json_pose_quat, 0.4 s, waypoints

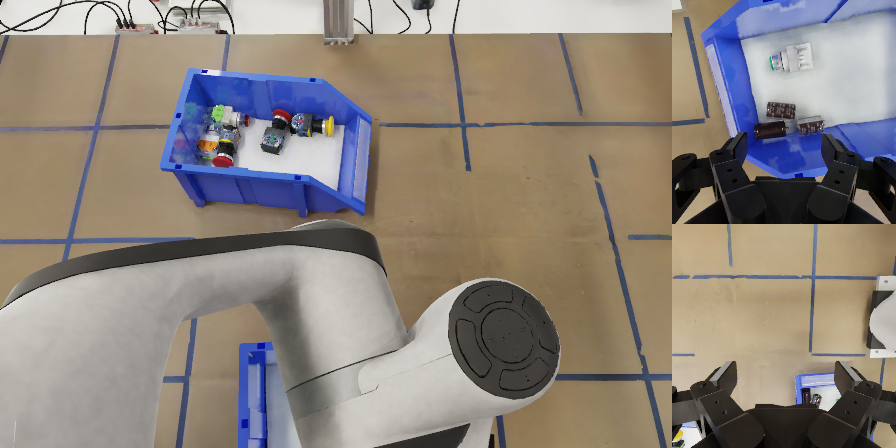R 325 -375 385, -3 0 -100, -100 0 3, 85. L 214 -99 184, 2 0 -100, 12 99 0, 66. Camera 155 -1 794, 40 0 -92, -1 -100 0
{"right": {"position": [0.325, -0.375, 0.385], "rotation": [0.010, 0.708, -0.706, -0.010], "gripper": 0.085}, "left": {"position": [0.214, -0.099, 0.184], "rotation": [0.012, 0.060, 0.998, 0.001], "gripper": 0.066}}

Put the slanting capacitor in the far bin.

{"left": {"position": [0.215, -0.107, 0.066], "rotation": [0.001, 0.035, 0.999, 0.004]}}
